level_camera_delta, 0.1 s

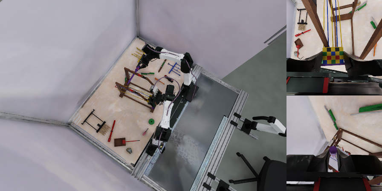R -36 1115 597, -61 79 -9, 73 51 -46, 24. L 67 1080 285, -77 58 28, 47 21 86, 72. Camera 1298, 1 96 28, 100 -1 0

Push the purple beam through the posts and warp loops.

R499506488501502499476 L507517493493501496459
